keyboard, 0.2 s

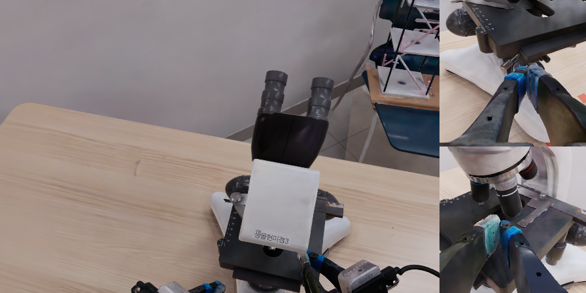R 115 580 302, -48 6 87, 88 0 48, 0. L -1 620 275, 64 14 75, 76 -1 -65, 0. Camera 798, 0 76 65, 100 0 0

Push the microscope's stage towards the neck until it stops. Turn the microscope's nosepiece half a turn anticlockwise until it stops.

R> r1
